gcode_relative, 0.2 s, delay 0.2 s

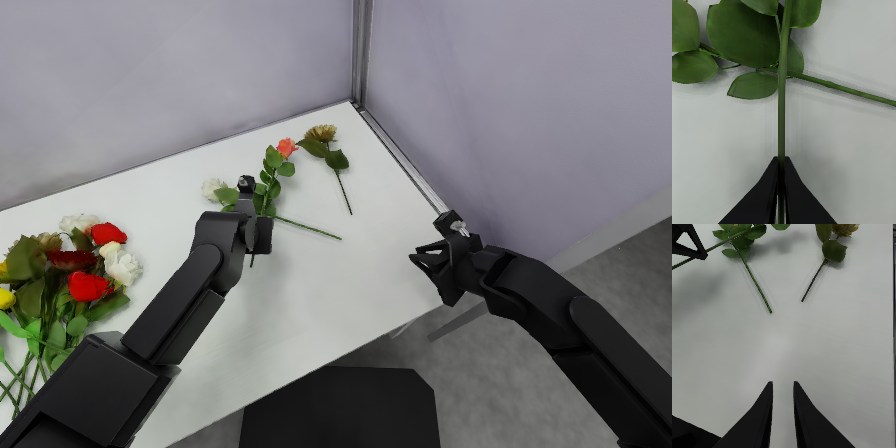R 433 -116 131, 53 56 -64, 72 -69 -1, 16. L 498 192 54, 40 -2 -92, -3 -100 0, 5. Base. Camera 220 26 606, 50 1 -87, 3 -100 1

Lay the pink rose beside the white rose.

T1 G91 G1 X0.0 Y0.0 Z0.0 A0.0 B0.0 C0.0 S16.4
T2 G91 G1 X0.4 Y0.7 Z-3.6 A0.0 B0.2 C0.1 S0.0
